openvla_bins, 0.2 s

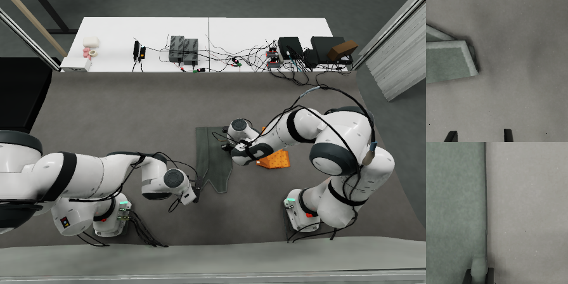R 114 59 1112, -2 39 92, 100 -3 3, 12. L -151 268 948, -2 40 92, -16 90 -40, 39. Camera 1060, 2 -39 -92

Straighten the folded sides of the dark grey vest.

128 125 122 128 134 126 0 128 128 128 128 128 128 115
